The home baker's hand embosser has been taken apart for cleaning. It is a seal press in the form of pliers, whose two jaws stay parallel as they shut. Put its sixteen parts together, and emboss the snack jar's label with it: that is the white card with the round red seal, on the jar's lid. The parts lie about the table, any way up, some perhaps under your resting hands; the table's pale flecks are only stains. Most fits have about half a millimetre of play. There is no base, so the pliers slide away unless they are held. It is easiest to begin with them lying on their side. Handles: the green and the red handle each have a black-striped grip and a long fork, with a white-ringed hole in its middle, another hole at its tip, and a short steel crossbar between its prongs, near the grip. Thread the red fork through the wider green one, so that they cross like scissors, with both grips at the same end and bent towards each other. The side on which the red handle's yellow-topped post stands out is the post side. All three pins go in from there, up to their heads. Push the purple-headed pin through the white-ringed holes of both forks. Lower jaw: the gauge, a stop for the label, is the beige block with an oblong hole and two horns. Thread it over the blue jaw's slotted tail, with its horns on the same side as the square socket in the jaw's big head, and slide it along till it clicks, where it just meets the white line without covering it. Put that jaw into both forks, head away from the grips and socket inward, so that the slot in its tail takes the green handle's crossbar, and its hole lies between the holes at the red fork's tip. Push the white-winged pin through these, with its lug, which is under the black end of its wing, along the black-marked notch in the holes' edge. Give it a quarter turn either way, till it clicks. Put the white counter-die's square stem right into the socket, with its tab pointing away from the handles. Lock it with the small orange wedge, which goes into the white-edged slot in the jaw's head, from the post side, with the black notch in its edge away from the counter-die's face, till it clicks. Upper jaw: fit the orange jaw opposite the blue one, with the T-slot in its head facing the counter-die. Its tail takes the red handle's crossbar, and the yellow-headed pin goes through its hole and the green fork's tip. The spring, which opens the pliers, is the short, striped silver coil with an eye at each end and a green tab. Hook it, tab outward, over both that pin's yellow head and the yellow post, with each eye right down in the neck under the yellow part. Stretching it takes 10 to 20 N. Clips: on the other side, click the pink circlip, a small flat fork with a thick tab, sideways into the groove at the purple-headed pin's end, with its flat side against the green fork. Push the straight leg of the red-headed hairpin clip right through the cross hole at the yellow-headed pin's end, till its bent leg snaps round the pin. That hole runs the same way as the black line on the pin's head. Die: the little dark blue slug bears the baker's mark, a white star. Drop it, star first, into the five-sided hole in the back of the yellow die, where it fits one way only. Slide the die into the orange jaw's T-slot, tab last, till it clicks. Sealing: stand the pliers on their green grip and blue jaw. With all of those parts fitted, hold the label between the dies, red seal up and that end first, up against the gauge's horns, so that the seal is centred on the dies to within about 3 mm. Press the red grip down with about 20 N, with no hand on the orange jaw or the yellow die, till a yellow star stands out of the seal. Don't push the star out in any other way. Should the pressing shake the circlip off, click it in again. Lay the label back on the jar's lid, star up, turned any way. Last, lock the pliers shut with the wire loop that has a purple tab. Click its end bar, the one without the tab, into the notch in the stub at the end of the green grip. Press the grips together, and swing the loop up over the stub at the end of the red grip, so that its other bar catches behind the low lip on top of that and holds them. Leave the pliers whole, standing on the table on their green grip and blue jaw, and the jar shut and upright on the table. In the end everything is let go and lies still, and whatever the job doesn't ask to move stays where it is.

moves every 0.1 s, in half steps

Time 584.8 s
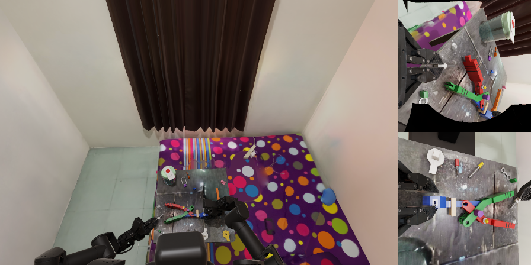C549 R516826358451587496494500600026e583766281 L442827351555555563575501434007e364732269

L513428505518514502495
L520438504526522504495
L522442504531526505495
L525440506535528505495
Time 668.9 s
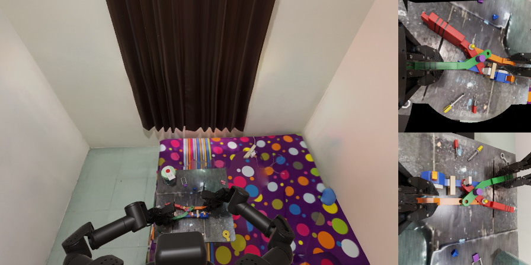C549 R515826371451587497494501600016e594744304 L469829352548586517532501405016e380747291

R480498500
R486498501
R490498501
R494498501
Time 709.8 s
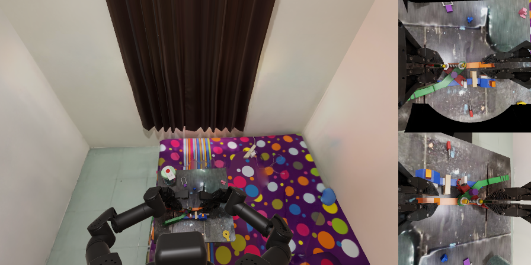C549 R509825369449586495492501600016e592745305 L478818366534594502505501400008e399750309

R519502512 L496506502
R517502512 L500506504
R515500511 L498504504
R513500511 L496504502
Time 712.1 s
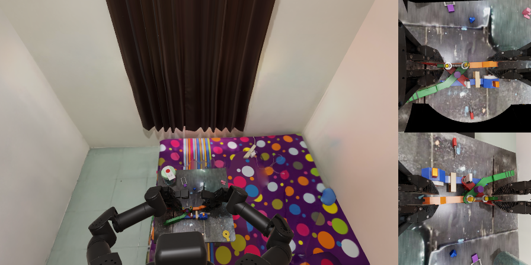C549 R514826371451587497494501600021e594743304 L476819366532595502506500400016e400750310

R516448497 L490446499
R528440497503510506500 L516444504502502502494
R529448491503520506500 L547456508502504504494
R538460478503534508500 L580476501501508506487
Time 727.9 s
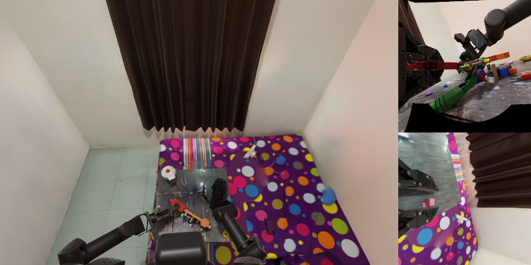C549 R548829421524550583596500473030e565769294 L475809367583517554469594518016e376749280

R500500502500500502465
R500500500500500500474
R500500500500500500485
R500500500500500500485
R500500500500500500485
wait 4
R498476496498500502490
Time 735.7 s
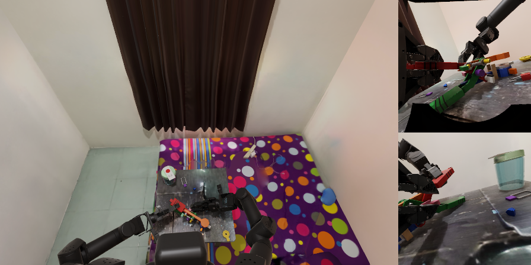C549 R496818366407535495535591479024e575751312 L475809367583517554469594518016e376749280

R552478501502500498500
R553466491509502487500
R536454479514502479500
R518450452521500470500
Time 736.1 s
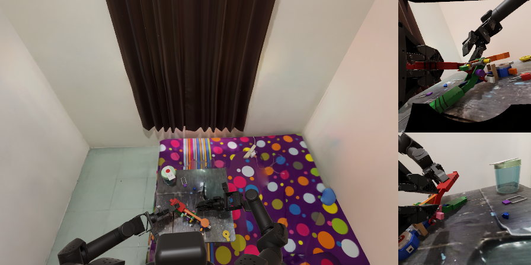C549 R504811364412547500547587485024e588751303 L475809367583517554469594518016e376749280

R506452437527500461500e598480405
R497462422528498457500e584468414
R498478416530496451500
R492486414530496451500
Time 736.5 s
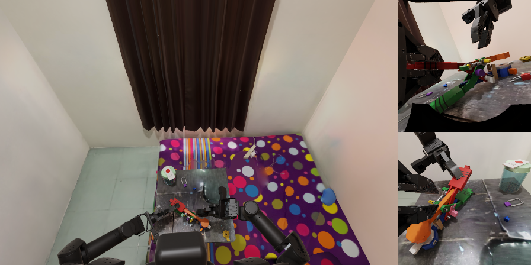C549 R505805352433573514574567502024e602747287 L475809367583517554469594518016e376749280

R493492420530496451500
R491502421530496453500
R488510419530498453500
R484530415528498455500
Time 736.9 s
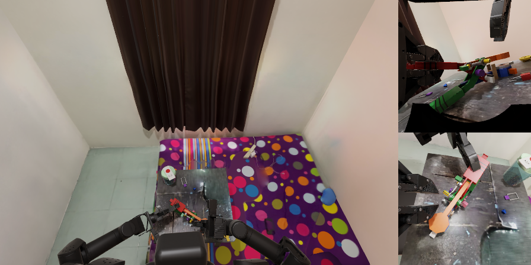C549 R506806339466587534594532514024e602750280 L475809367583517554469594518016e376749280

R482546415526496457500
R483562425517496466500
R482568435514498473500
R494556456508500479500
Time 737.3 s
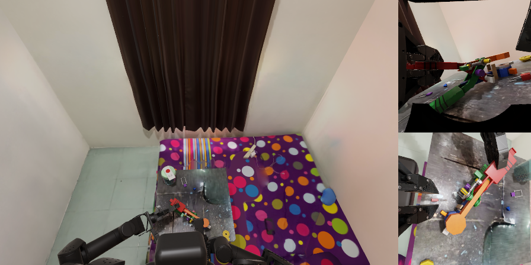C549 R504818328487587548598505518024e592762274 L475809367583517554469594518016e376749280

R492540461503498488500
R501518486503500492500e486514477
R499510486e493508485
hold
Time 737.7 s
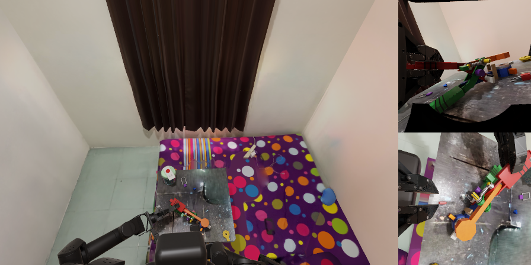C549 R503821324490587549598500519024e589765270 L475809367583517554469594518016e376749280

R504500502
R504500502
R504500502
R504500502
R504500502
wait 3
R499522512500502500500
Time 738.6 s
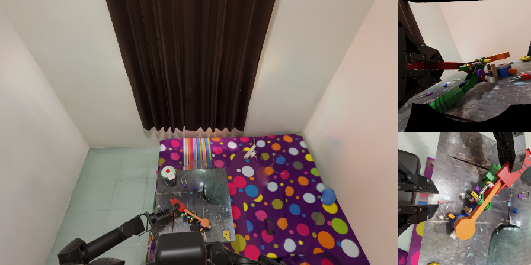C549 R503822325491587549598500518024e589765270 L475809367583517554469594518016e376749280

R498544524500506500500
R496542524
R494534519
R496522516
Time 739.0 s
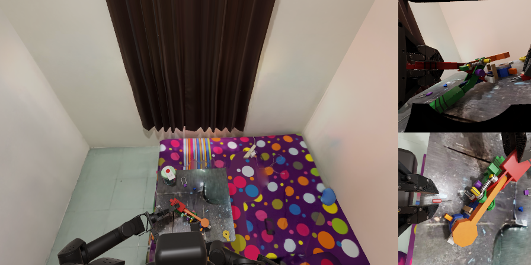C549 R503830329493587549599500515024e586767271 L475809367583517554470594518016e376749280

R495514511
R494506505500500502476e493506491
R496500500500500502476e495506488
R498500500500500500484
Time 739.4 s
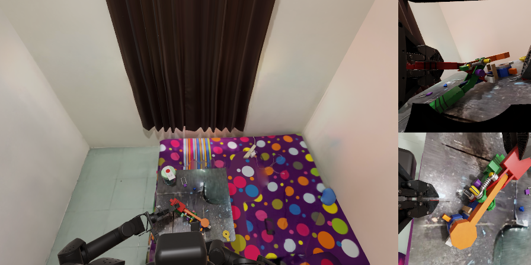C549 R503831331492587549599500515007e585767270 L475809367583517554470594518016e376749280

R496500500500498500493
R496500500500500500493
R498500500500500500493
hold
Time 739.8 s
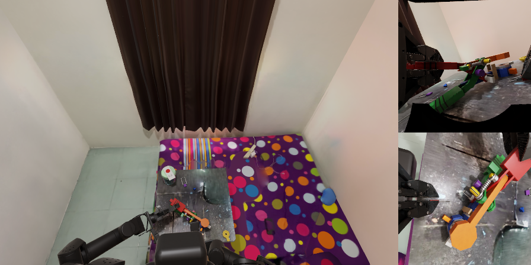C549 R503831330492587549599500515007e585767270 L475809367583517554470594518016e376749280

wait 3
R500468500498502502493
R500436502496502504493
R499412516494512517493
R500408522486522525493
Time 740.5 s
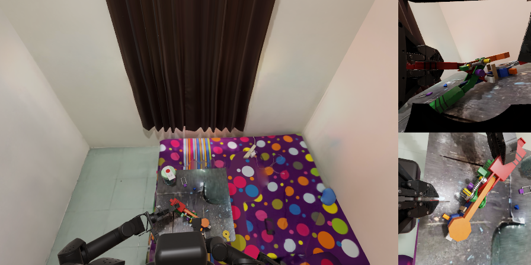C549 R503819330488589543599509509008e587766272 L475809367583517554470594518016e376749280

R504404526483526530493e509494505
R505402528483528532493e511492509
R505418528479532534493
R504434526477532536493
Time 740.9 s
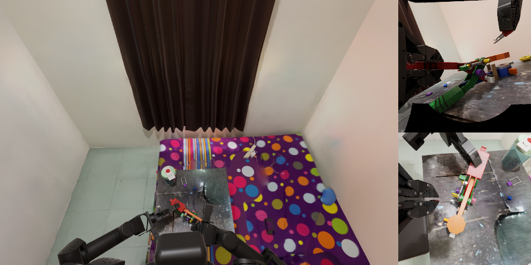C549 R502802334473591532593532485007e589764273 L475809367583517554470594518016e376749280

R507450530477536536493
R506462526475536538493e534474499
R504474522474536541493e540470496
R512482525473536537493
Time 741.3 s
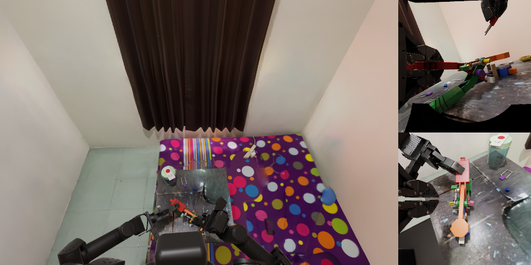C549 R502794339454586524573552455007e594761271 L475809367583517554470594518016e376749280

R508490523471534537493
R508494525471536537493e509494471
R506498524471538539493e507498465
R510504521471536539493
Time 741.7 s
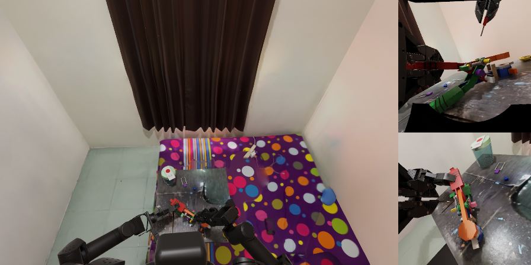C549 R503792343438576521546556431007e595760266 L475809367583517554470594518016e376749280

R508506521471536539493
R508508521471536539493
R506508522470536541493
R506512522469536539493e433540448
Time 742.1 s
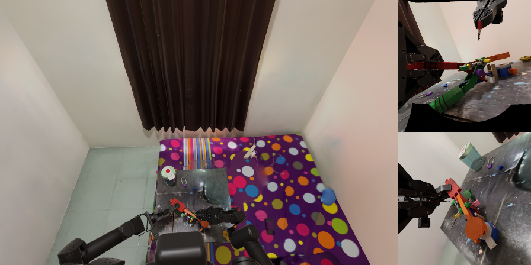C549 R503793348422557525505546411008e588765256 L475809367583517554470594518016e376749280

R506514524471536539493e415546448
R502512522470536543493
R506514522471534539493
R506514520475532534493e416526466
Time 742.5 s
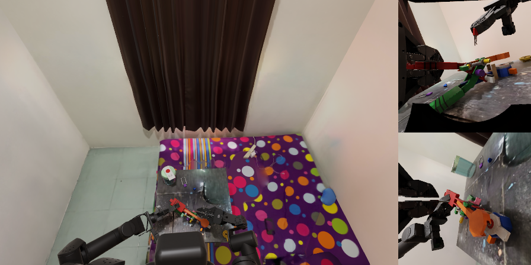C549 R504795353415540535473524407007e574772248 L475809367583517554470594518016e376749280

R505514516477528530493e415524470
R501514516477526530493
R501522514484520524493
R499530512488516517493
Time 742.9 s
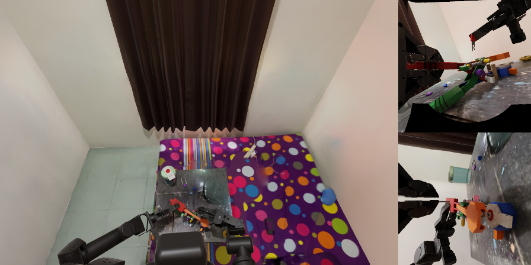C549 R504798356415529544455504411008e561775244 L475809367583517554470594518016e376749280

R499524506491510511493
R498516504495506507493
R500508502
hold
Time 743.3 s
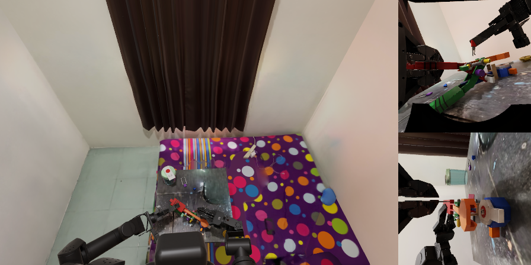C549 R504801357416527546452499412008e558776243 L475809367583517554470594518016e376749280

hold
hold
R504506500498500496493
R508512497495500492493
R508512497497498490493
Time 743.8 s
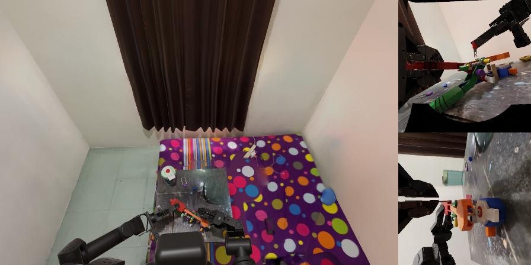C549 R505803357417531546451499413008e559775243 L475809367583517554470594518016e376749280

R504506498499498494493
R498508496
R496510496498498496493
R496516496
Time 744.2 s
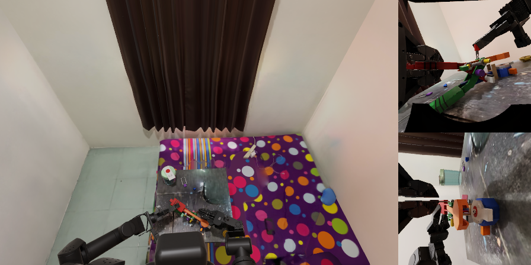C549 R505805356417533545452499412008e560775243 L475809367583517554470594518016e376749280

R498508496
R498504498
hold
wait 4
R496506500
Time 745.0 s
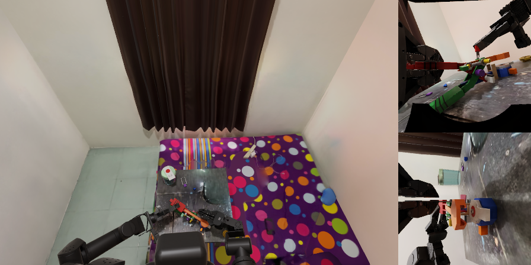C549 R505806356417534545452500412008e560775243 L475809367583517554470594518016e376749280

R494510503
R494510501
R496506500
hold
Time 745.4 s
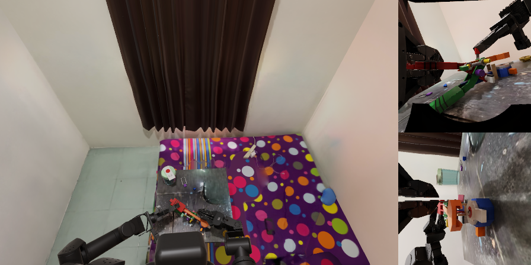C549 R505808357417534545452500412008e560775244 L475809367583517553470594518016e376749280

hold
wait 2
R496506500
R496510500
R496512502
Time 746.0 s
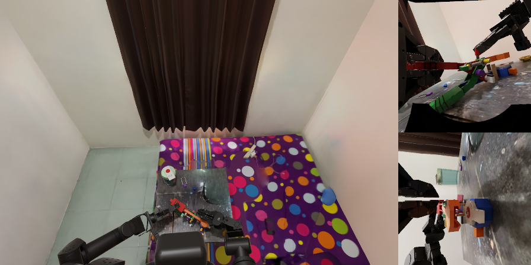C549 R505808357417534545452500412008e560776244 L475809367583517554469594518016e376749280

R496514502
R496514502
R496512502
R498508500
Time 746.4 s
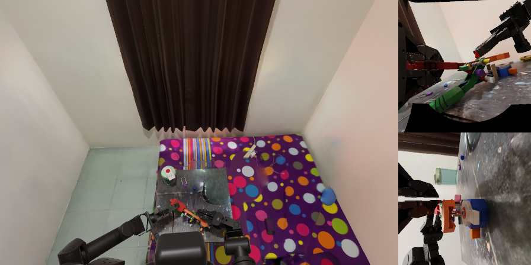C549 R504810357417533545452500412008e560776245 L475809367583517554469594518016e376749280

R500508500
R500508500
R500508498
R500508498
R500508498
R500506500
R500506500
R500508498
R500508498
R500508498
R500508500
R500506500
R500508498498500498514
R500508498498500498509
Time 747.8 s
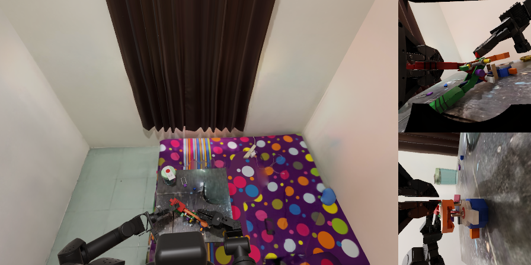C549 R504811357417534545453500412012e560776245 L475809367583517553469594518016e376749280

R500506498498500500507
L498500504
L498500504
L498500504
L498500504
R525492490 L498500504
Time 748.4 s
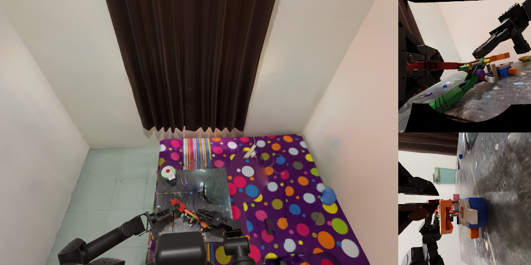C549 R504811357417533544453499412016e560775244 L476809367583517553470594518016e376750280

R546482478
R563476468495510492500
R565472462491516489500
R568468452482524484508e489474427
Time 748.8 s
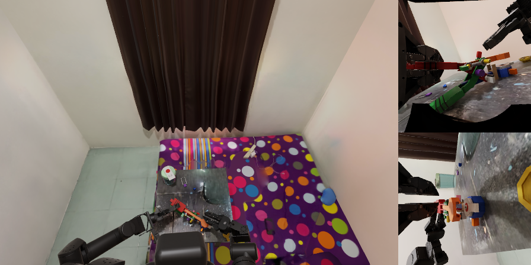C549 R516807350423541548446496416017e562772236 L476809367583517553470594518016e377750280

R575472445476532476508e485472425
R575472439474536476512
R578482434472538475509
R578494434472540475511
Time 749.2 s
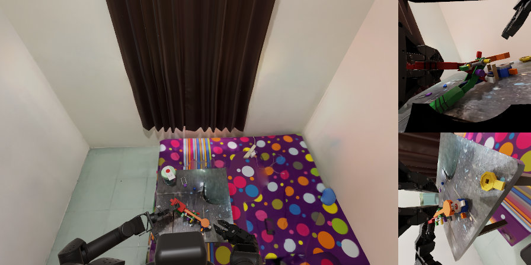C549 R531804339443562554427492432027e560767224 L476809367583517553470594518016e377750280

R574502435474538474508
R566526438474534476505e528478477
R561548442474532478500e523484486
R548562453480524482500
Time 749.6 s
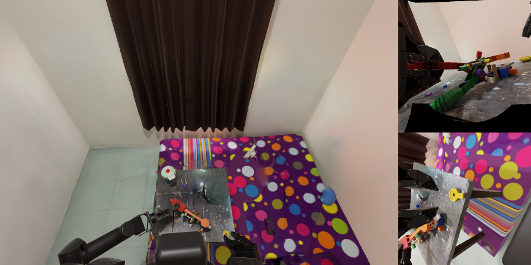C549 R548811326474582551409497459035e564763219 L476809367583517553470594518016e377750280

R531566467485516487500
R522554474489512493500
R514534483493508495500
R507516489496504498500
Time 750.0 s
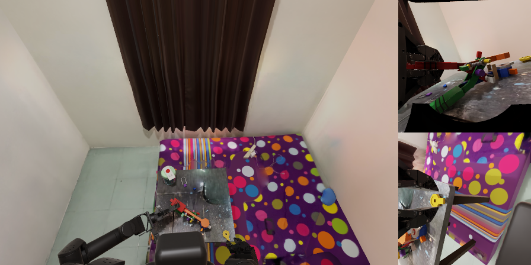C549 R553821321483586547406500466035e561763217 L476809367583517553470594518016e377750280

R500504496
hold
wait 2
R497520512
R494540527500504500500
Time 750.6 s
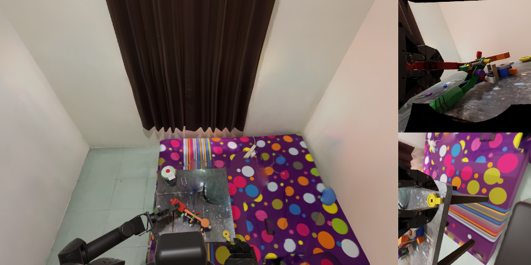C549 R552823321483587547406499466035e560763218 L476809367583517553470594518016e377750280

R494542527
R490532523
R495522514
R495514513e517502508
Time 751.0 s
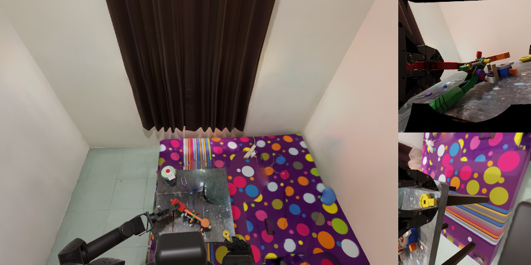C549 R551830326483587547405499468035e557766221 L476809367583517553470594518016e377750280

R497506508502500500465e520498504
R504500504502498498465
R504498502500500498475
R504500500500500498485
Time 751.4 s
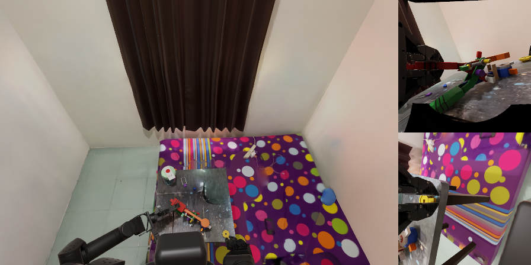C549 R551831326483587547405499468015e560766222 L476809367583517553470594518016e377750280

R502500502500500498485
R502500500500500500485
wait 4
L500500500500500500514
L500500500500500500510
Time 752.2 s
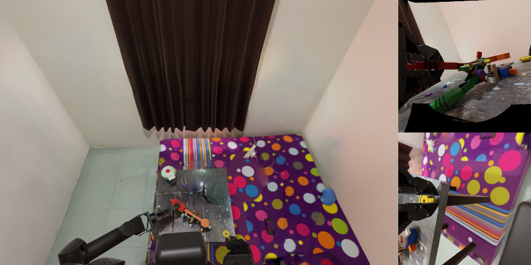C549 R551831327484587547405500468015e560766222 L476809367583517553470594518020e377750280

L500500500500500500508
hold
hold
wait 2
R500468504502500498490 L476494482
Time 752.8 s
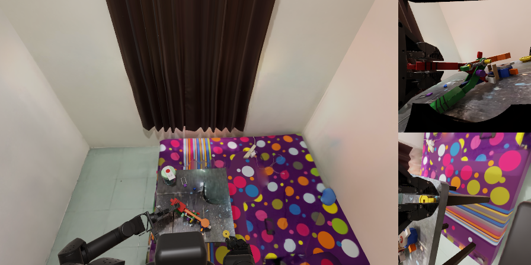C549 R551830326484587547405500468015e561766223 L475808367583516553470594518025e376749279

R503436506503500494490 L453488468498500500500
R507404533512500479490 L455478474484500498500
R511390553519502468490 L472466484473502490500
R506380566525500462490 L490450497467502487507
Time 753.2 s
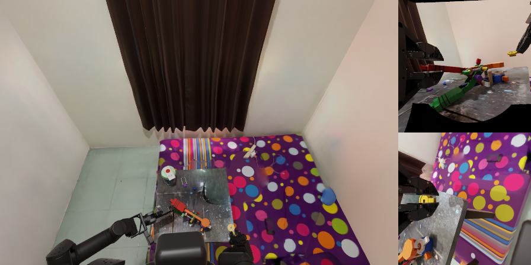C549 R556813332500584554406518472015e564769229 L468804361584521550474597503026e370742277

R498382562522500460490 L497446506460502486507
R506364570525504449490e376548570 L503446510456504482509
R508332584532504439490e358542569 L499456514452504482506
R502322586538504428490e378532566 L497470514448504483508
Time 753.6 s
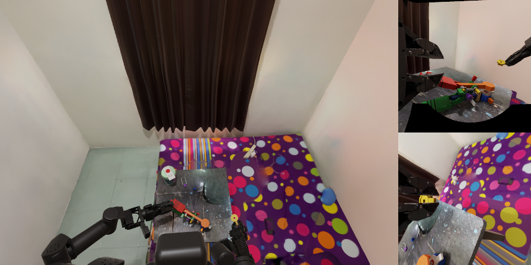C549 R561796342520574564412543478016e554774237 L468795362588526539487594468035e369738280

R498328583539504422490e416524568 L501478514448504481506
R483364572538500428490e477516556 L501488512446504481509
R469420557533494445490 L501496510444504481507
R476452544529492449490 L503498510446504481509
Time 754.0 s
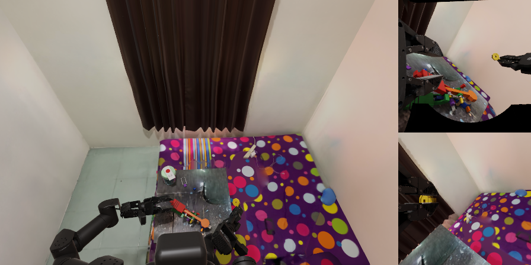C549 R560773354548539578442581495015e551777247 L469791364593525525498573432045e373741287

R476456542531492447490 L503502508446504481506e530530523
R474460541533490445490e558498543 L503506508444504481509e532532519
R470464541533488443490e549494528 L505508506444504479506
R469474533531488447490 L505510506444504479500
